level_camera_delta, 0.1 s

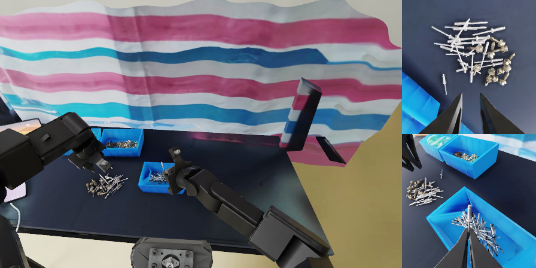R -94 808 467, -66 56 50, 70 23 68, 2. L -329 821 494, 7 100 -3, -62 2 -79, 21. Camera 883, 2 79 62, 100 -3 0

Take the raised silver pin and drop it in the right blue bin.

R505503502500501499498 L499514499499503503501
